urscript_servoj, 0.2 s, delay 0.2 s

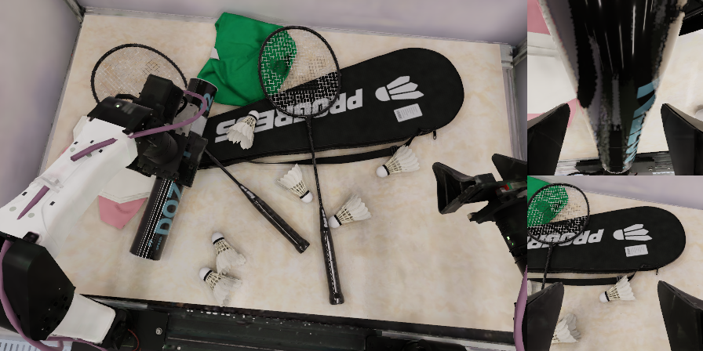R joints -1 51 51 -13 -15 -3, 328 -274 290, 94 24 -24, 24 -97 -1, 87. L joints -13 105 80 -59 -1 -1, 316 237 72, 8 -1 -100, -19 -98 0, 87. Camera 154 23 771, 25 2 -97, 10 -99 0
servoj([-0.0262, 0.8859, 0.8887, -0.2301, -0.2693, -0.0607]) # right
rq_move(0) # right
servoj([-0.2203, 1.8298, 1.3878, -1.0302, -0.0118, -0.0231]) # left
rq_move(0) # left

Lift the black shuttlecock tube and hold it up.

servoj([-0.2202, 1.8549, 1.3033, -0.8551, -0.0051, -0.0147]) # left
